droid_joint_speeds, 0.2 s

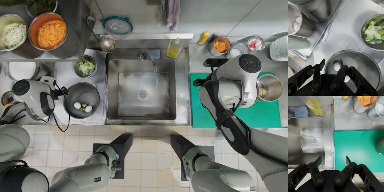R joints 3 -12 -2 -140 0 128 0, 456 -302 241, 0 1 -100, 0 -100 -1, 88. L joints 11 0 20 -145 13 150 -14, 404 581 147, 3 15 -99, 56 -82 -11, 60. Camera 299 0 1018, 12 5 -99, 1 -100 -5

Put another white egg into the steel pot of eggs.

[0.00, 0.00, 0.00, 0.00, 0.00, 0.00, 0.00, 0.00, -0.03, -0.15, -0.33, -0.32, 0.52, -0.08, -0.89, 0.32]
